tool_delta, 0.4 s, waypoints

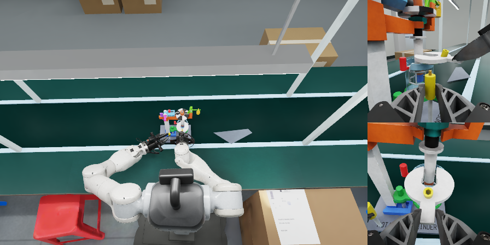R -23 1216 610, -1 58 81, 100 -4 4, 20. L -116 1241 622, 85 6 52, 52 0 -85, 12. Camera 1395, -1 86 50, 100 1 0

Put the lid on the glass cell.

R505501505500500500480 L500500500500500500488
